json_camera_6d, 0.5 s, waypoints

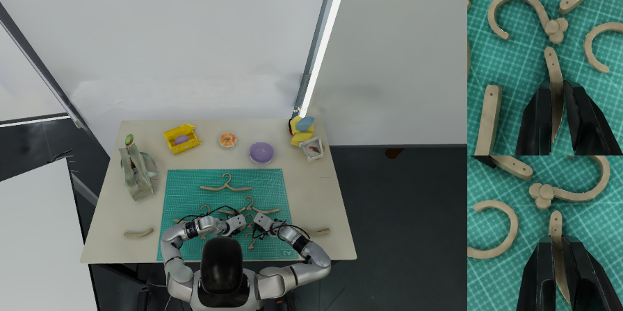R 115 329 1171, -50 21 84, 50 -72 48, 9. L 22 334 1169, 56 29 78, 31 79 -52, 11. Camera 1179, 0 -55 -84
{"right": {"position": [0.115, 0.329, 1.171], "rotation": [-0.706, -0.661, -0.255, 0.502, -0.721, 0.478], "gripper": 0.009}, "left": {"position": [0.022, 0.334, 1.169], "rotation": [0.770, -0.535, -0.348, 0.313, 0.792, -0.523], "gripper": 0.011}}

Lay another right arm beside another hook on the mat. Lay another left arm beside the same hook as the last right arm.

{"right": {"position": [0.115, 0.325, 1.166], "rotation": [-0.706, -0.661, -0.255, 0.502, -0.721, 0.478], "gripper": 0.052}, "left": {"position": [0.018, 0.329, 1.161], "rotation": [0.774, -0.531, -0.346, 0.311, 0.794, -0.523], "gripper": 0.052}}
